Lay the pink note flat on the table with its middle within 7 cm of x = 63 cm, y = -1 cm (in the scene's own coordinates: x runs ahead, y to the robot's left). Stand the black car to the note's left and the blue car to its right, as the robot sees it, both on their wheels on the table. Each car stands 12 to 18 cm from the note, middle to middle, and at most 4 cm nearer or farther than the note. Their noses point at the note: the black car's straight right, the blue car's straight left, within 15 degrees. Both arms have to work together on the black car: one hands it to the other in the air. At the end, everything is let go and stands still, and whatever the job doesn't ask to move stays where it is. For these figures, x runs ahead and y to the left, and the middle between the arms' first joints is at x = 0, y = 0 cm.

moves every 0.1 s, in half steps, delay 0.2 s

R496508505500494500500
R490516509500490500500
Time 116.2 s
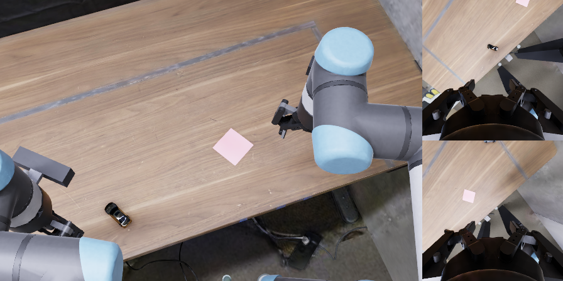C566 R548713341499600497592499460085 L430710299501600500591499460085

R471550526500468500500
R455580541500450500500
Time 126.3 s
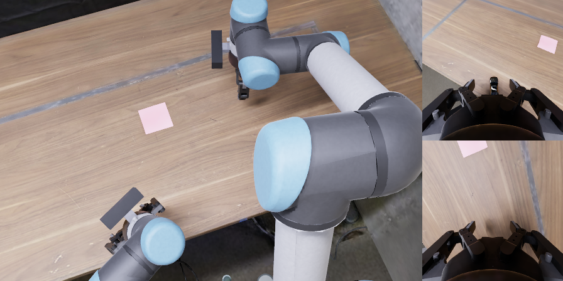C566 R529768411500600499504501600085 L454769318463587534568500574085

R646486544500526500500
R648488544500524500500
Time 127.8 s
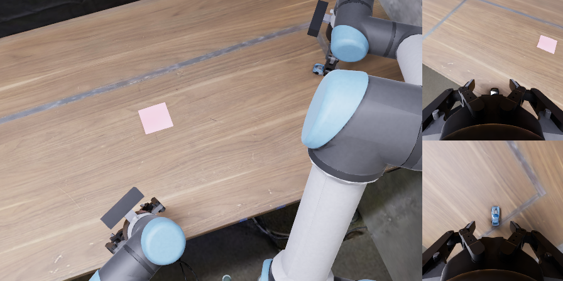C566 R582769426499600499535501594085 L454768318463587534568500574085

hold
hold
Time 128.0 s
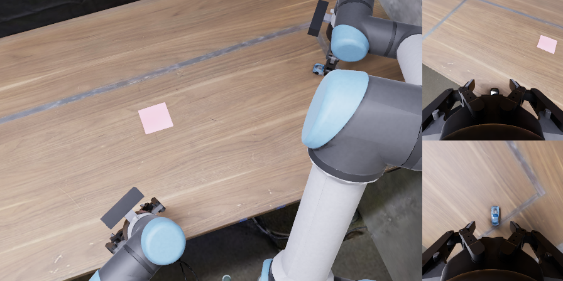C566 R582769426499600499535501594085 L454768318463587534568500574085

R500508504500498500460 L509500493
R501518509500496500460 L516498487
R500540511500494500460 L549494461
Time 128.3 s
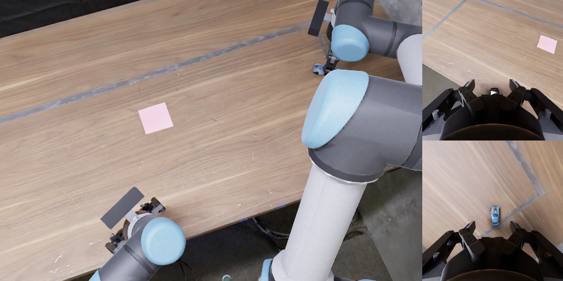C566 R582769426499600499535501594084 L454768318463587534568500574085

R500554511500494500471 L575490441
R500556506500496500486 L592494430
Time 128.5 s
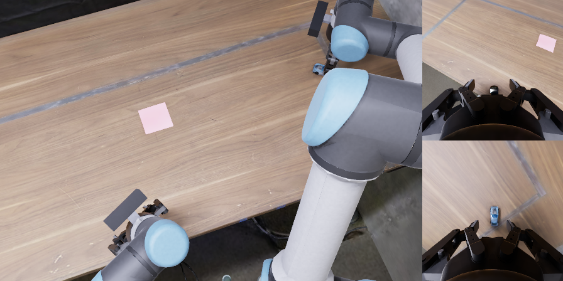C566 R582772427499600499533501594055 L457768315463587534568500574085

R497548501 L585500431
R496530499 L559510451
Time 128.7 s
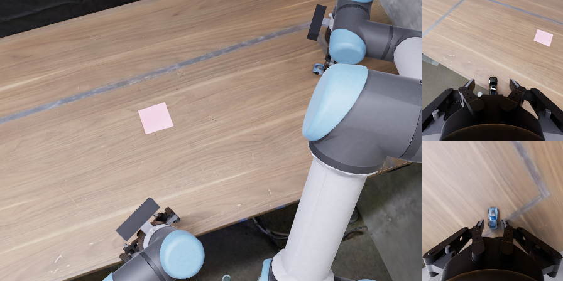C566 R583777428500600499532501595040 L466767309463587534568500574085

R496518499 L537516469
R496508499 L511514489
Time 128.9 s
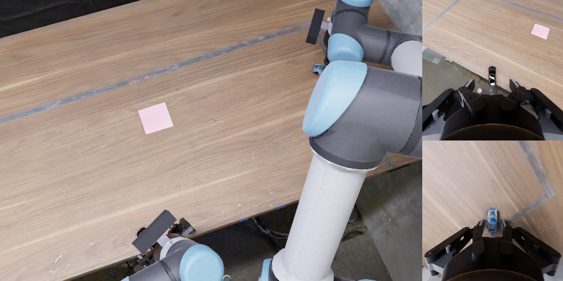C566 R583780429500600500532501595040 L473768303463587534568500574085

R496504499 L504506495
R496504499 L496502499
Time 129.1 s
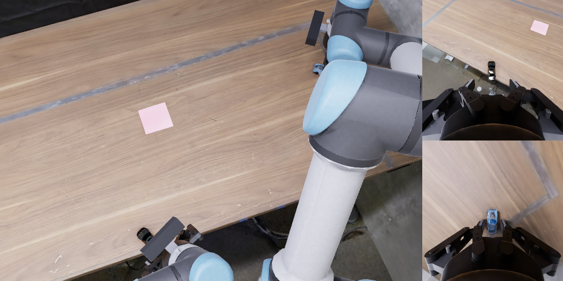C566 R583781429500600499532501595040 L475769302463587534568500574085

R496504499
L496502499
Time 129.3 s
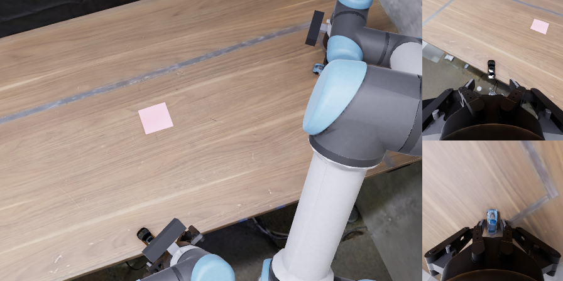C566 R582781428500600499532501595040 L475769302463587534568500574085

hold
hold
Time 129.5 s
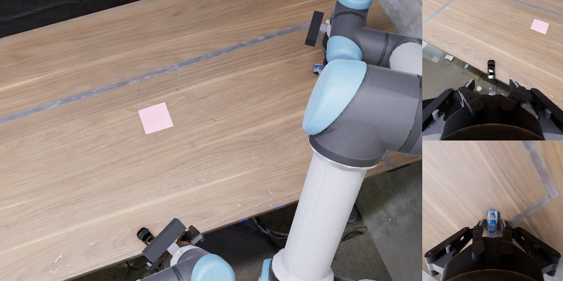C566 R582781428499600499531501595040 L475769302463587534568500574085

hold
R501500498500500500487 L495508502500498500460
R501500498500500500487 L492514505500496500460
R501498498500500500483 L482532513500496500460
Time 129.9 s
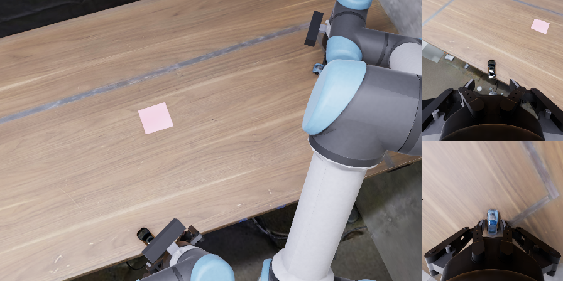C566 R582781428499600499531501595039 L475770302463587534568500574083

R500496500501500498494 L477546517499498502473
R500494500501500498473 L477548517499500502488
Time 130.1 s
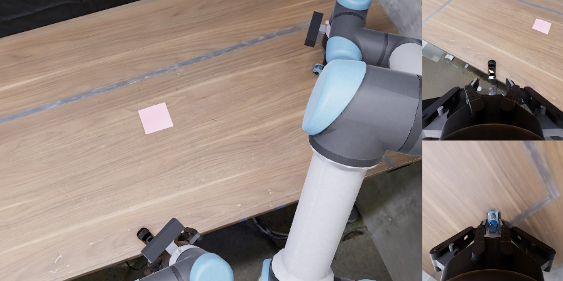C566 R582782428499600499531501595027 L474772303463587533566500575052

R500492500502500501477 L482540515
R502494501502500501477 L488524510
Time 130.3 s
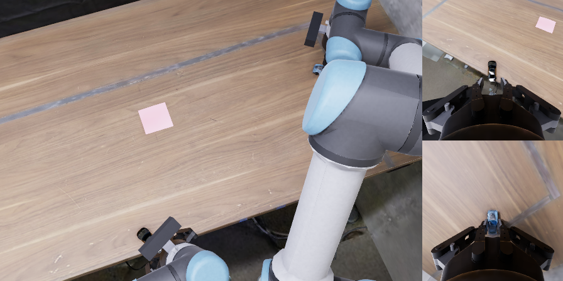C566 R582781428500600499531501595023 L471777305462587533566500575040

R502494501500500500477 L492516505
R502494501 L497506503
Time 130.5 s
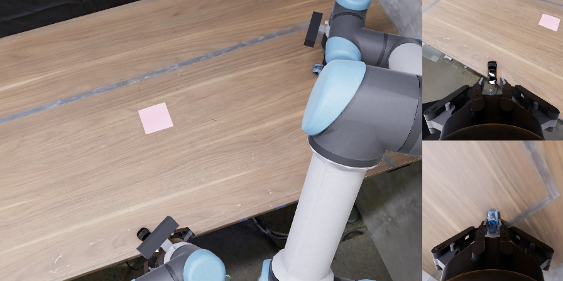C566 R582781428499600500531500595023 L470779306463587533566500575040

R502496501 L497502501
hold
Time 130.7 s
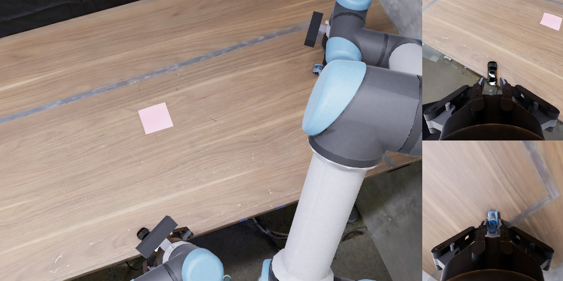C566 R582781428500600499531501595023 L470780306463587533566500575040

hold
hold
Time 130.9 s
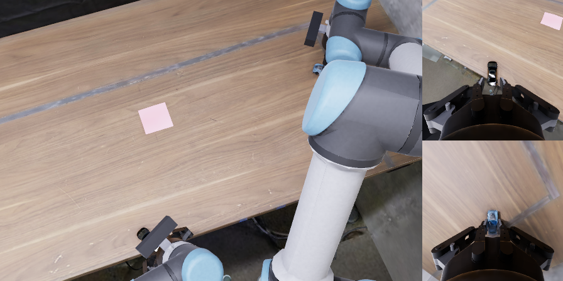C566 R582781428500600499531501595023 L470780306462587533566500575040

hold
R500490500 L500500500500500500487
R500484500 L502498501500500500487
R500462500 L502498501500500500483
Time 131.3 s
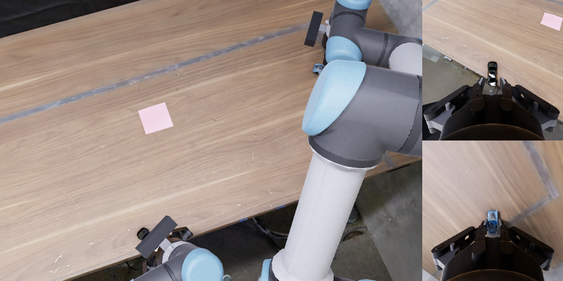C566 R582781428500600499531501595023 L470780306462587533566500575039

R501446503 L502498501500500500495
R484438498502496501490 L502496501500500500474
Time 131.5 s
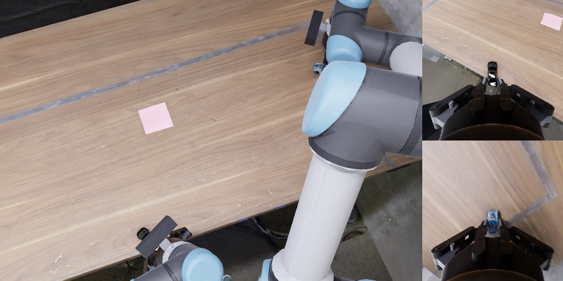C566 R582779428500600499531501595023 L470780306462587533566501575026

R465446491502492501490 L502494501500500500477
R418466478500482500490 L502496501501500498477
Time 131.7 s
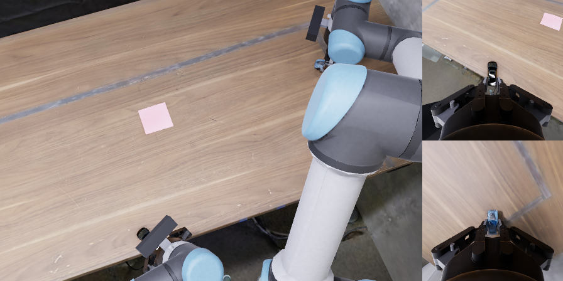C566 R582773428500600499531501595023 L470780306462587533566501575023

R386482468500474500490 L500498500501500498477
R359496460500468500490
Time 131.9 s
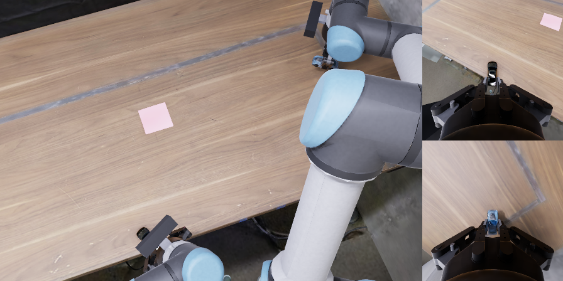C566 R576769427500600500527500596023 L470779306462587533566500575023

R355498459500466500490
R353500458500466500490
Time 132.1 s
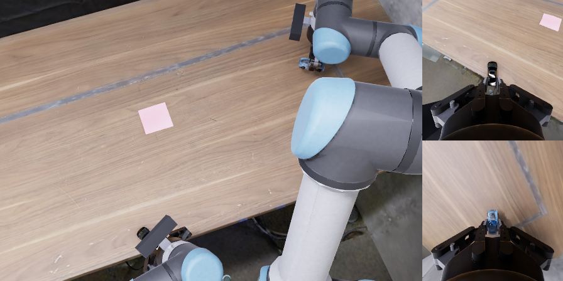C566 R564768423500600500517500599023 L470779306463587533566500575023

R353498458500466500490
R353498458500466500490
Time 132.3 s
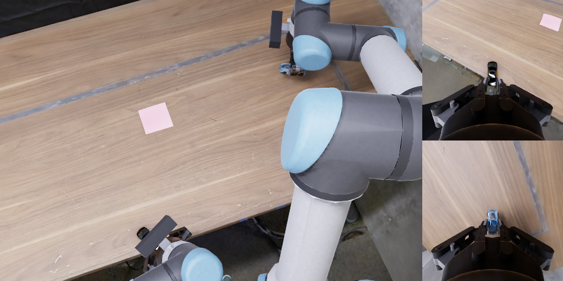C566 R550768420500600500506500600023 L470779306463587533566500575023

R351500458500466500490
R353500458500466500490
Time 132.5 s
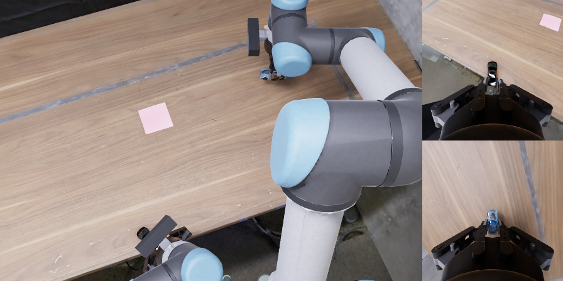C566 R536768416500600500495500600023 L470779306463587533566500575023

R355500459500466500490
R373508463500470500490
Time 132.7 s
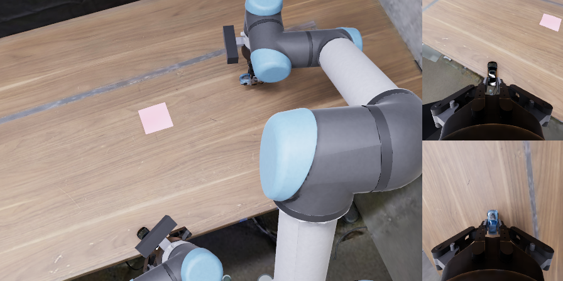C566 R523768412500600500485500599023 L470779306463587533566500575023

R388518467498474499490
R430540481498484499490
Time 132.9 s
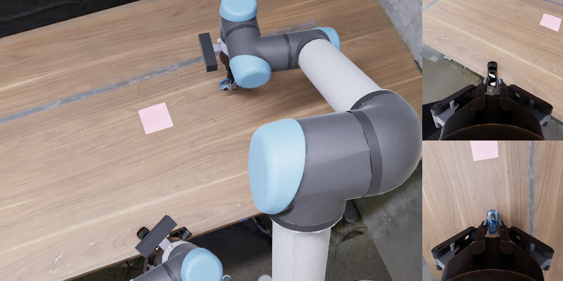C566 R510767409500600500474500597023 L470779306463587533566500575023

R459556489500490500490
R487560495
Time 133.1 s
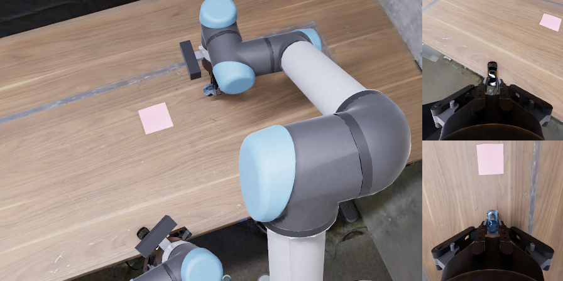C566 R502770406500600500468500595023 L470779306463587533566500575023

R493554495
R499538497498498499532
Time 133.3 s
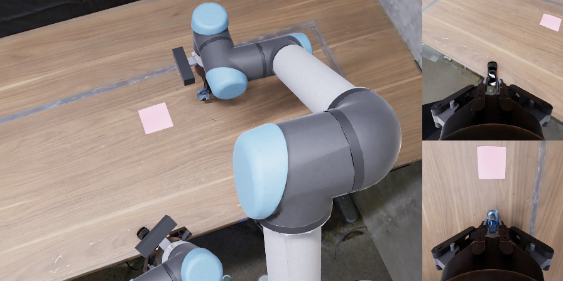C566 R501775406500600501467499594023 L470779306463587533566500575023

R499526497498500499532
R499514497498500499532
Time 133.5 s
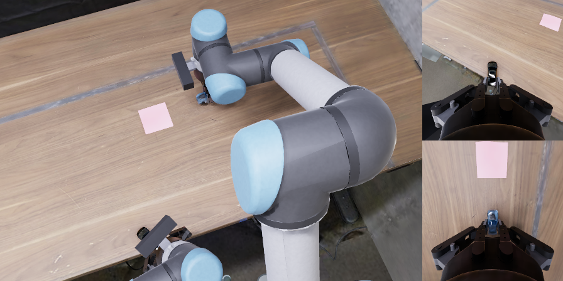C566 R501778406500600501467499594023 L470779306463587533566500575023

R499510497498500499524
R499508497498498499512
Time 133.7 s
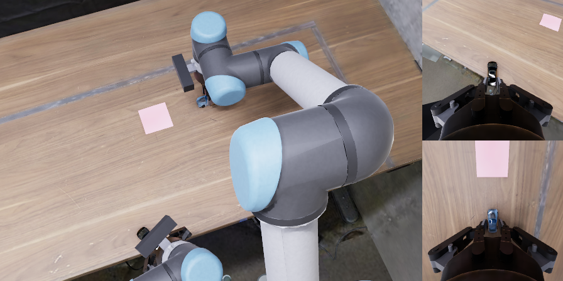C566 R501779406500600500467500594043 L470779306463587533566500575023

R499506497
R499506497
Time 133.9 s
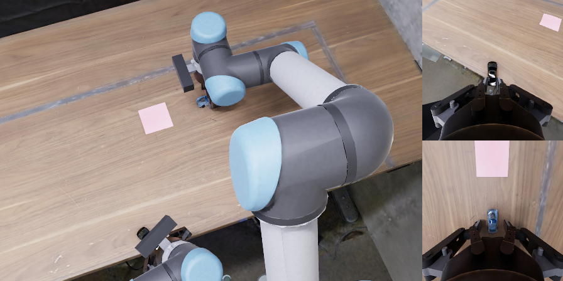C566 R501779406500600500467500594055 L470779306463587533566500575023

R499506497
R498504499
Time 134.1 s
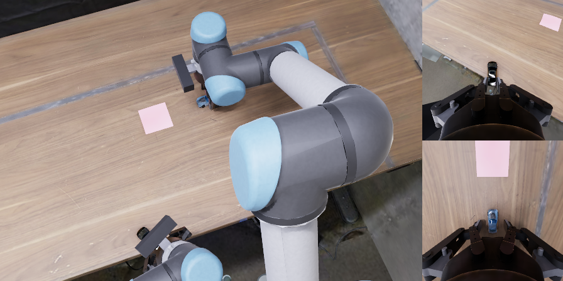C566 R501780406500600500466500594055 L470779306463587533566500575023

hold
hold
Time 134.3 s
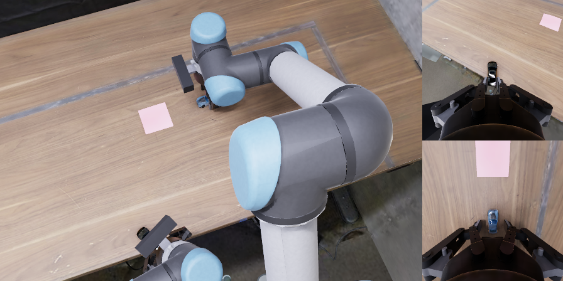C566 R501780406500600500466500594055 L470779306463587533566500575023

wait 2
L500494500
L500486500
R500496500500500500530 L500464504
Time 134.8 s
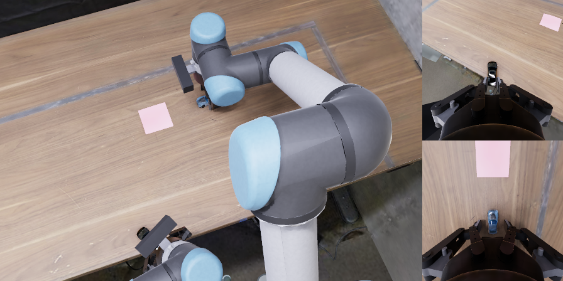C566 R501780406500600499466501594055 L470779306463587533566500575023

R500492500500500500530 L500448506500504500490
R500466500500500500529 L486446533500528500490
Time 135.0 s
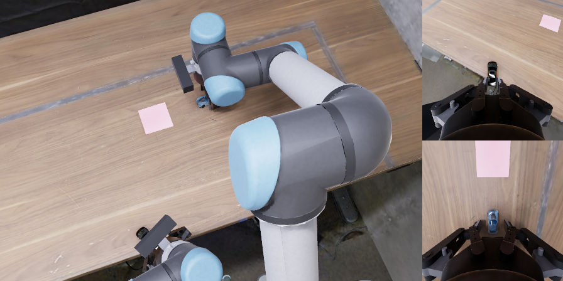C566 R501780406500600499466501594056 L469777306462587533566500575023

R500440500502500501517 L471454555500550500490
R482416491500500506505 L459470576500568500490
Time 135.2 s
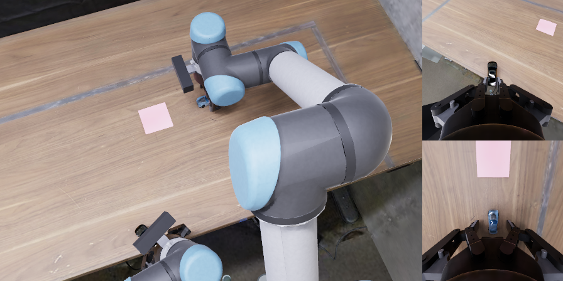C566 R501779406500600499466501594080 L469771307464587535570500572023

R482442491 L464480561500556500490
R470436484499500508500 L462490563500560500490
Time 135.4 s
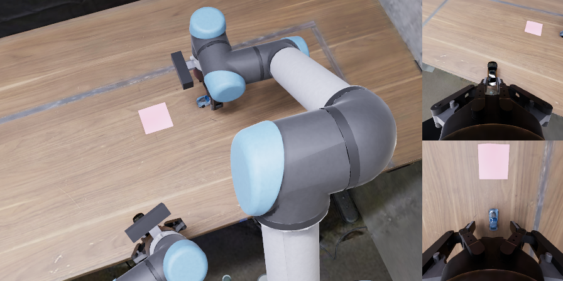C566 R500772405499600499466501594085 L465768314473587541583500555023

R482460491 L469490550500548500490
R444446468496502516500 L462492563500560500490
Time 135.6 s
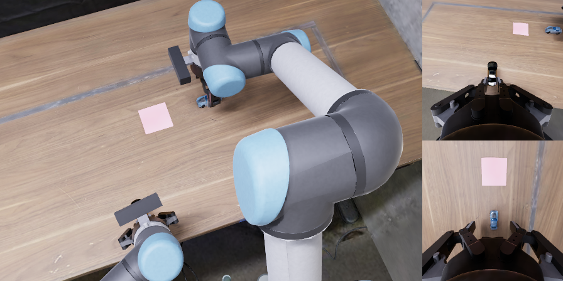C566 R498768404497600498466501594085 L462767320480587545592500540023

R456470475497502514500 L470492551502548501490
R425452455494500521500 L460492568500562500490
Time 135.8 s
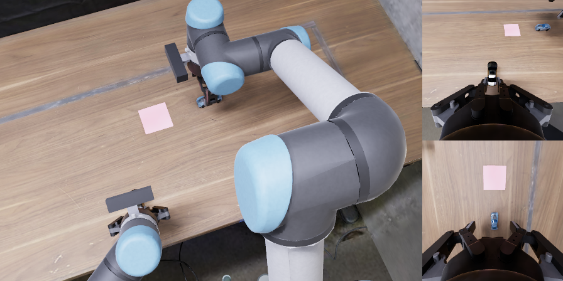C566 R495765402495600497466501594085 L459766325489587548597500523023

R456470475498500512500 L470492551500546500490
R423458454492500521500 L459490570500566500490
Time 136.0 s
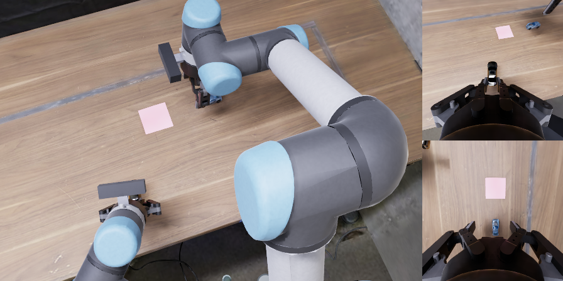C566 R489762399489599496467501594085 L456765330497587550600500506023

R454474474495500513500 L474492548502546501490
R422458452494500523500 L458488574502568501490
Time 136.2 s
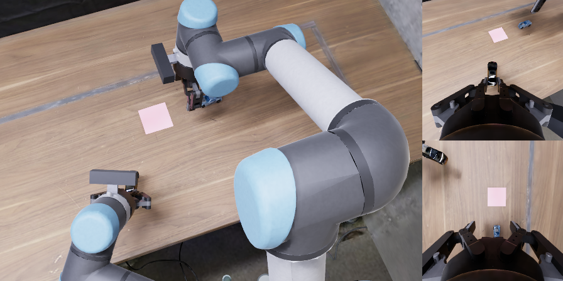C566 R484759395484599494467501594085 L453764335506587549599500488023

R453472472497500514500 L474492548500542500490
R420458451494500523500 L455488575500568500490
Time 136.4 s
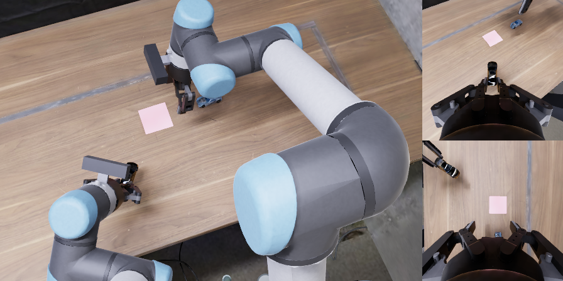C566 R478757392479597491466501594085 L450763340515587547596500470023

R408456444493500525500 L452488584500582500490
R380452427490502533500 L433482612502604501490
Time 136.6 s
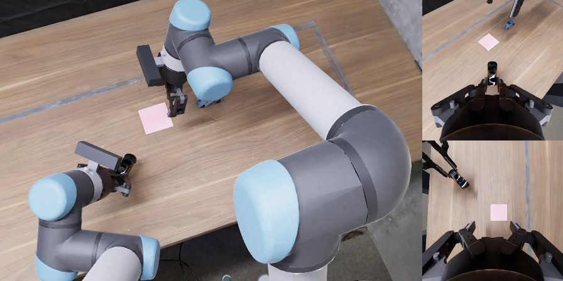C566 R472754388473596489466501594085 L446763346523587544589500455023

R383464431491502531500 L436484604501600498490
R407488446494500523500 L449488579500576500490
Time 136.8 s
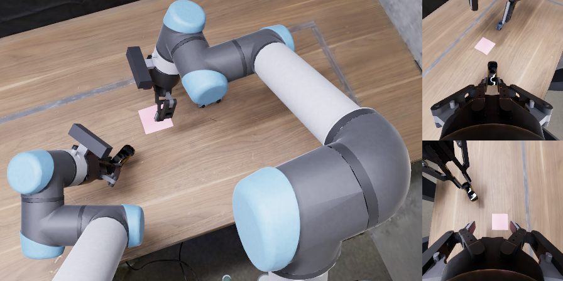C566 R461749382463592486466501594085 L440761356536587534568500427023

R428504458496500516500 L464492557500556500490
R465510480497500507500 L483498528500526500490
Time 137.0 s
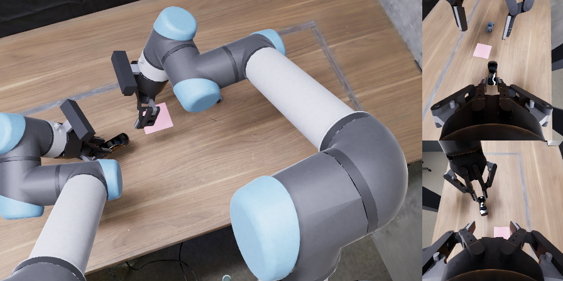C566 R451747376455588484467500594085 L435759365545587522545500411023

R485504490 L492502516500512500490
L499506504
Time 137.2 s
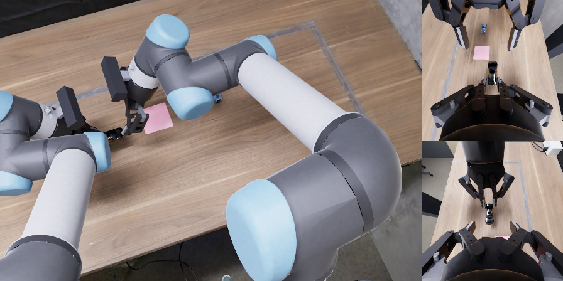C566 R447749373453587483467500594085 L432758368547587517534500406023

L499506502
L500504500
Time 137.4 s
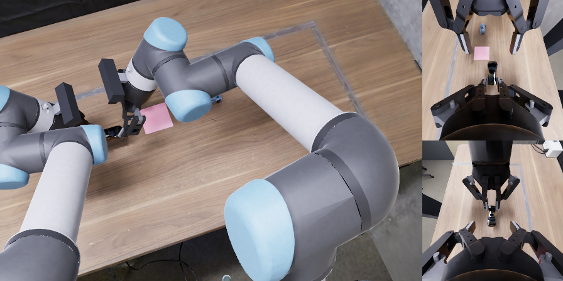C566 R446749373453586483467500594085 L432758368547587517534500406023

L501504503
hold
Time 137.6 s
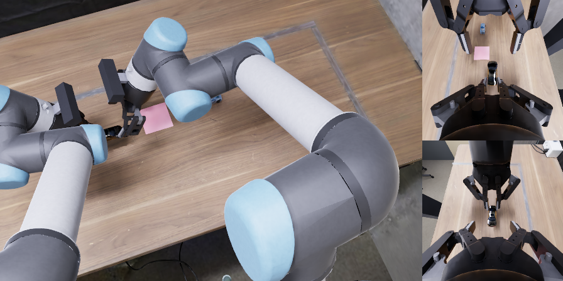C566 R446749373453586483467500594085 L432759368547587517534500406023

hold
hold
hold
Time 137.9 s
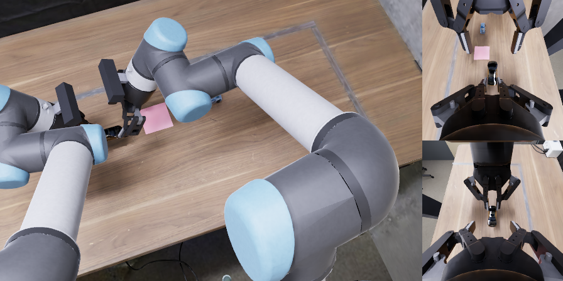C566 R446749373453586483467500594085 L432759368547587517534500406023

R498508499500500500460
R496516499500500500460
R488536493500500500460
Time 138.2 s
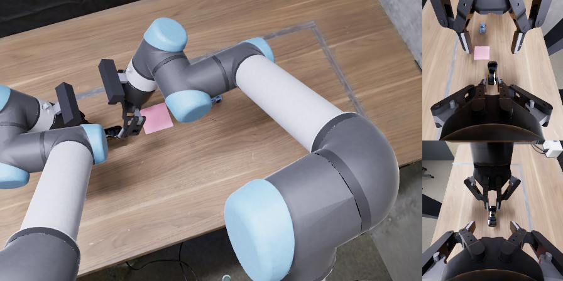C566 R446749373453586483467500594084 L432759368547587517534500406023

R478548490500502500471
R476550489500502500486
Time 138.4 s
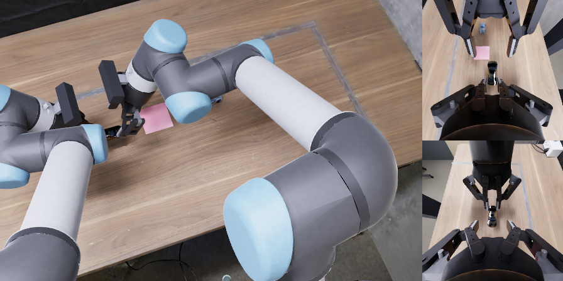C566 R446751373452586483467500594055 L432759368547587517534500406023

R480540490
R488526493
